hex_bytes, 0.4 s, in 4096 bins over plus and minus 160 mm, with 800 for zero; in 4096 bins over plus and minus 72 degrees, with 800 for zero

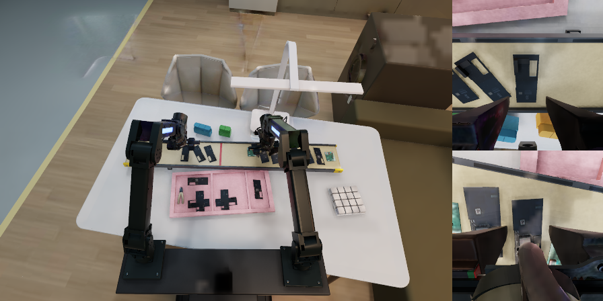R 191 1017 636, 0 100 0, -99 0 -15, 52. L -199 976 649, 1 97 26, -100 0 3, 47. Camera 1073, 0 84 55, 100 0 0

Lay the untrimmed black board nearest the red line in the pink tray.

7F88037DB8017FA7F6BD37FB8087FD800800800718
